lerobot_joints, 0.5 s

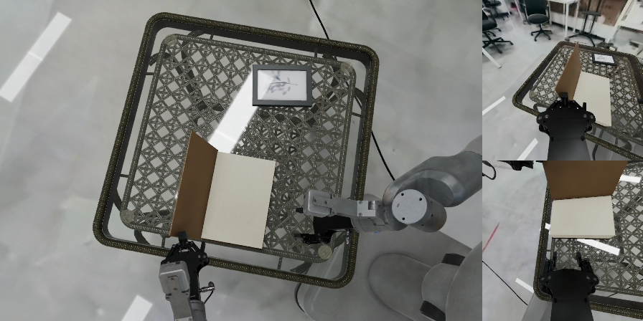R joints 18 19 -52 -117 81 49 -65, 380 38 101, 55 37 -75, 40 -90 -16, 49. L joints -28 39 22 -79 -26 25 -45, 582 195 158, 60 -67 -43, -75 -66 0, 0. Camera 481 136 937, 10 -17 -98, -86 -51 0
{"right_j1.pos": 18.0, "right_j2.pos": 19.1, "right_j3.pos": -51.5, "right_j4.pos": -116.8, "right_j5.pos": 80.7, "right_j6.pos": 49.3, "right_j7.pos": -64.7, "right_grip.pos": 71, "left_j1.pos": -28.4, "left_j2.pos": 38.9, "left_j3.pos": 22.5, "left_j4.pos": -78.8, "left_j5.pos": -25.6, "left_j6.pos": 25.0, "left_j7.pos": -45.1, "left_grip.pos": 0}

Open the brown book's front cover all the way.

{"right_j1.pos": 18.0, "right_j2.pos": 19.1, "right_j3.pos": -51.5, "right_j4.pos": -116.8, "right_j5.pos": 80.7, "right_j6.pos": 49.3, "right_j7.pos": -64.7, "right_grip.pos": 72, "left_j1.pos": -36.3, "left_j2.pos": 33.5, "left_j3.pos": 25.9, "left_j4.pos": -63.7, "left_j5.pos": -22.4, "left_j6.pos": 20.2, "left_j7.pos": -46.1, "left_grip.pos": 0}
